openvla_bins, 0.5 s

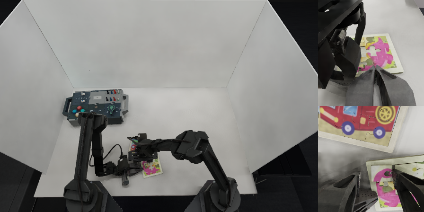R -90 307 1001, -9 57 82, 99 -3 13, 44. L -96 343 980, 91 10 39, 15 82 -56, 0. Camera 1018, 2 -56 -83

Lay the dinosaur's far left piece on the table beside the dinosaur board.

128 128 129 129 127 128 76 128 128 128 128 128 128 0
